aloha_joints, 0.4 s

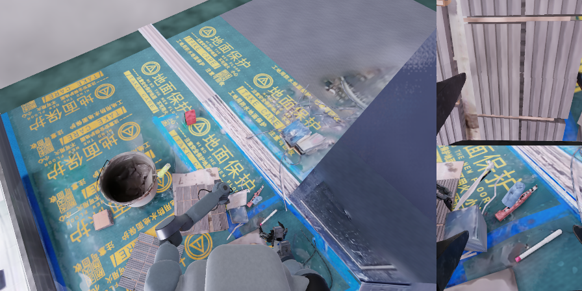R joints -115 71 28 122 13 -15 2, 288 -206 222, 78 14 -61, 16 -99 -2, 101. L joints 28 -79 34 -54 -111 35 -67, 435 75 15, -2 10 -100, 17 -98 -10, 101. Camera 57 42 1520, 48 2 -88, 0 -100 -2
[0.486, -1.383, 0.600, -0.936, -1.939, 0.604, -1.162, 1.00, -2.003, 1.234, 0.482, 2.135, 0.220, -0.254, 0.040, 1.00]

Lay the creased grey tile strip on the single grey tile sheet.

[0.465, -1.336, 0.671, -0.951, -1.993, 0.579, -1.079, 1.00, -2.003, 1.234, 0.482, 2.135, 0.220, -0.254, 0.040, 1.00]
